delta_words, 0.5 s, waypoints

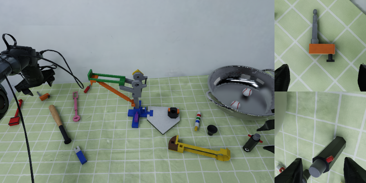R 337 456 247, -9 88 46, 10 46 -88, 41. L -437 463 516, -30 90 32, 72 0 69, 71. Camera 547, -5 70 71, 100 7 0

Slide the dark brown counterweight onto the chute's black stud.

R left 63 down 8 near 11 tipnear 11 cw 7 tipleft 22 close 1 L right 0 tipaway 0 open 1
